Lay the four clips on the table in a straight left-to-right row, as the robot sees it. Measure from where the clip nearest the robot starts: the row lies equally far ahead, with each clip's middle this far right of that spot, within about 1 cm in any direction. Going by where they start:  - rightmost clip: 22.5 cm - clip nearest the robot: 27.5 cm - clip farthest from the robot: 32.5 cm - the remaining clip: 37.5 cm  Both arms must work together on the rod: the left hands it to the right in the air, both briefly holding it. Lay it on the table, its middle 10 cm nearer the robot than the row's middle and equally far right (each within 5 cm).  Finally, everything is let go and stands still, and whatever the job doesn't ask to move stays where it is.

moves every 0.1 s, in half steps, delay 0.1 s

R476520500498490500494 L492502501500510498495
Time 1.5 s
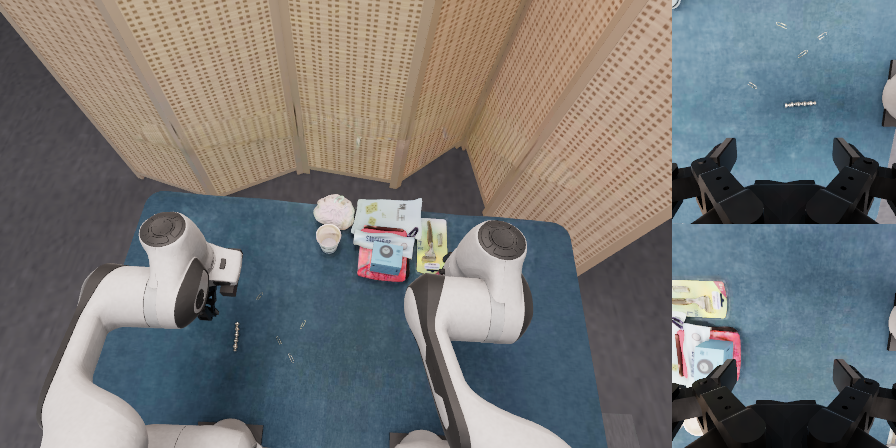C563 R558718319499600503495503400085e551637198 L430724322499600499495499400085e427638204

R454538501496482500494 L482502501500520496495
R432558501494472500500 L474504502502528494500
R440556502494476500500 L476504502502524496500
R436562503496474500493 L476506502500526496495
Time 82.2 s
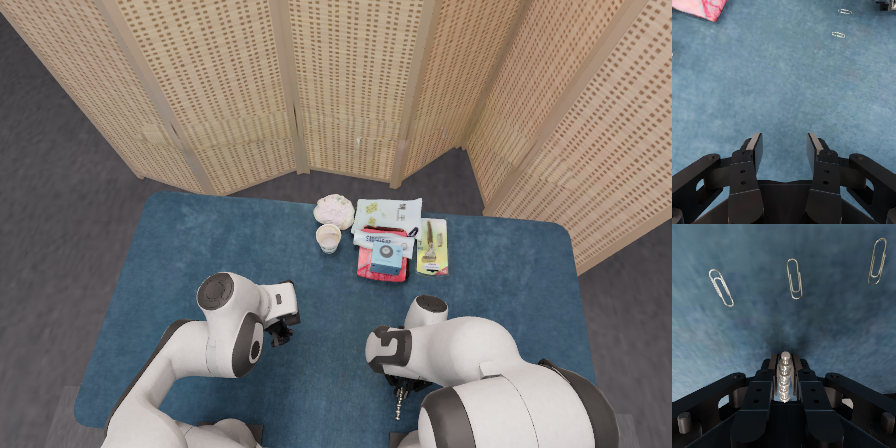C563 R541792274489586451598500478011e550631255 L468748311525597506522500402041e421639203

R498498502500500500520
R498498502500500500520
R500498500500500500511
R500498500
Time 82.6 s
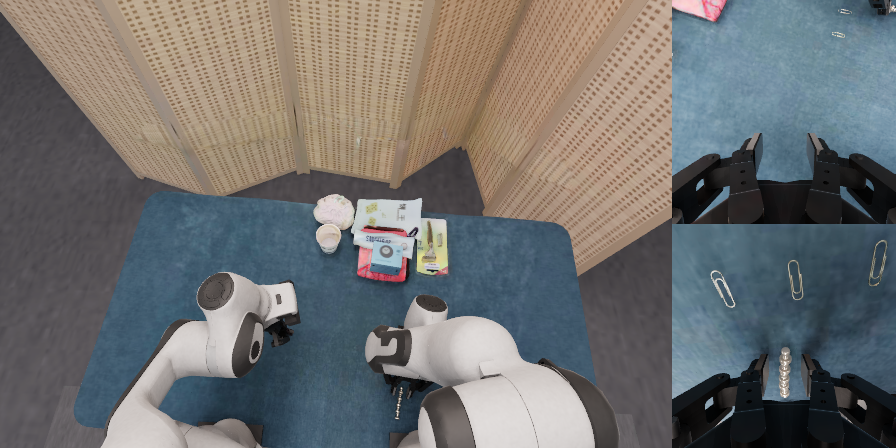C563 R541792275489587451598500478031e550631255 L468748311525597506522500402041e421639203

hold
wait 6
R503464520
R509430539
R514396557
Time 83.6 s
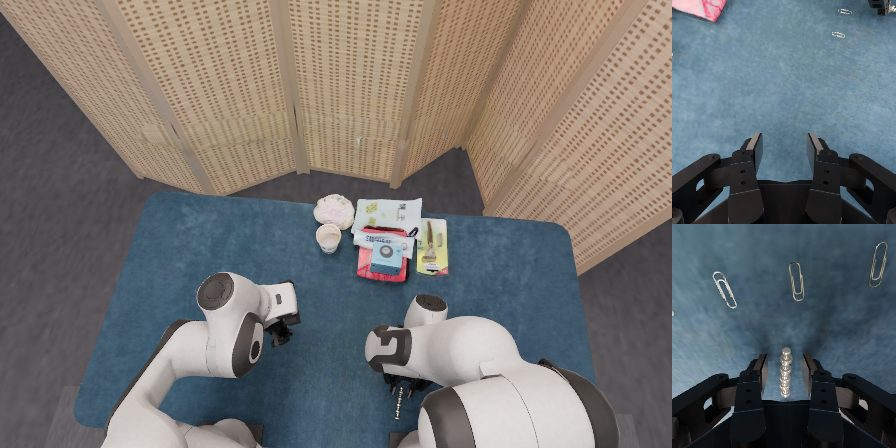C563 R541791276489586451598501479032e550631254 L468748311525597506522500402041e421639203

R523376567
R523400546
R522434523502504496500
R518468501500504494500
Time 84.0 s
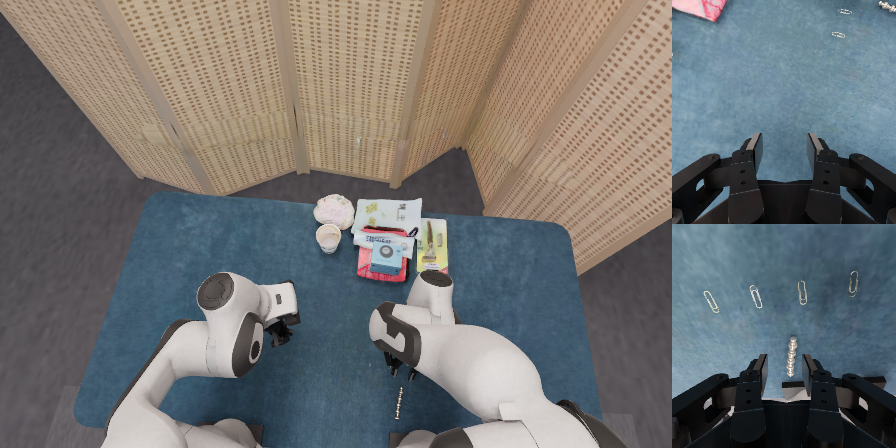C563 R541778285487587452598503480032e551629243 L468748311525597506522500402041e421639203

R517486489498502494500
R517494487496502494500
R517494487496502494500
R517494487498502494500
R517494489498502494500
R517494489498504494500
R515494489498504494500
R515494489498504494500
R515494489498502494500
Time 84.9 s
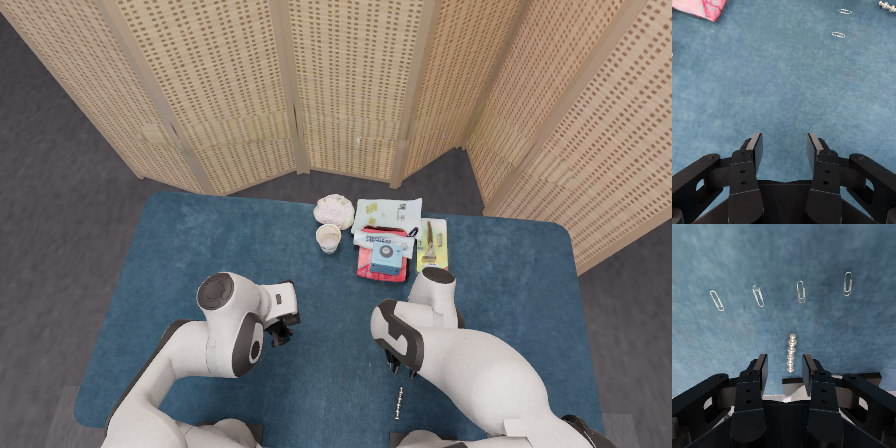C563 R541775286487587452598503479032e551629239 L468748311525597506522500402041e421639203

R515494489498502494500
R515494489498502494500
R515494489498502494500
R515494489498502494500
R513494489
R511494491
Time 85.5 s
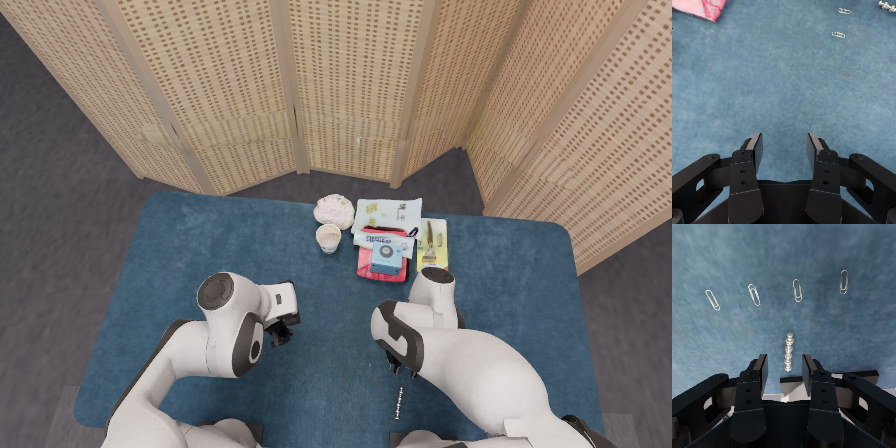C563 R542775285489587451598501479032e551629239 L468748311525597506522500402041e421639203

R508496493
R504496496
R504498496
R502498498
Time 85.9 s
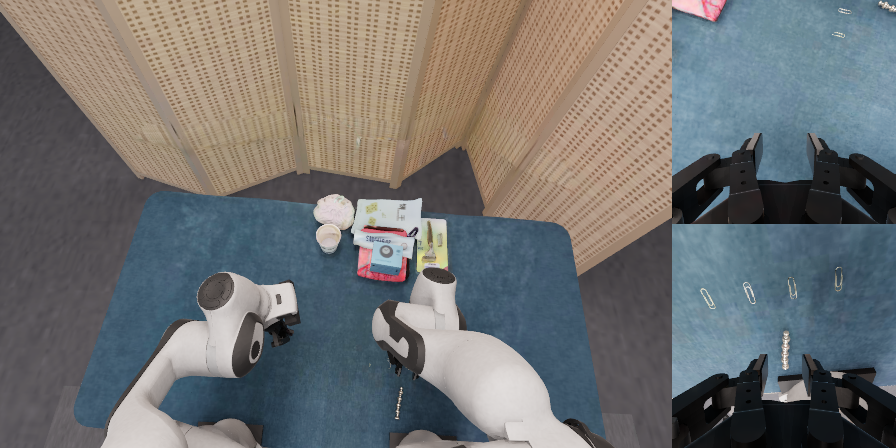C563 R543775285489587451598500479032e551629238 L468748311525597506522500402041e421639204

R502498498
R502498498
R502498498
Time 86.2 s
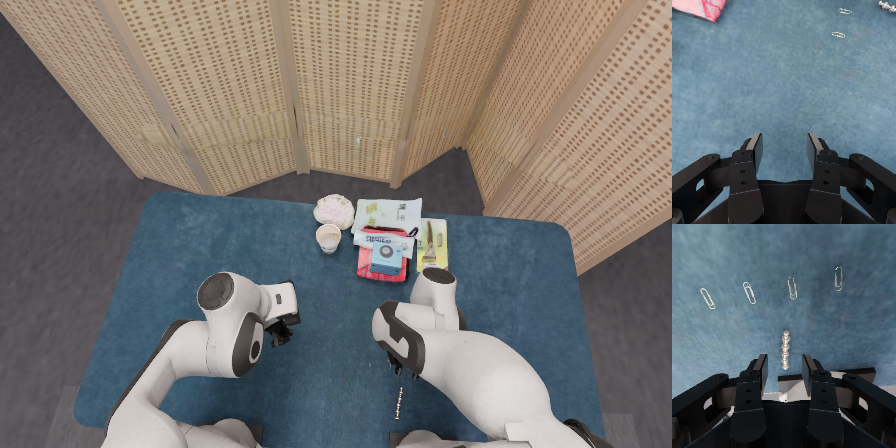C563 R543775285489587451598500479032e551629238 L468748311525597506522500402041e421639204

done
